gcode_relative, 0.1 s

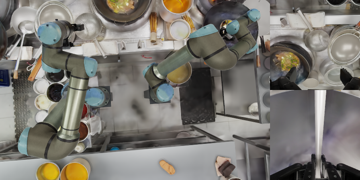R 396 -738 188, -11 12 -99, 70 72 1, 12. L 379 288 574, 47 1 -88, 1 100 1, 87. Camera -13 9 1470, 4 -4 -100, -6 -100 4

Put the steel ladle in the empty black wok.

T1 G91 G1 X0.3 Y0.4 Z-3.7 A0.0 B0.0 C0.0 S0.0
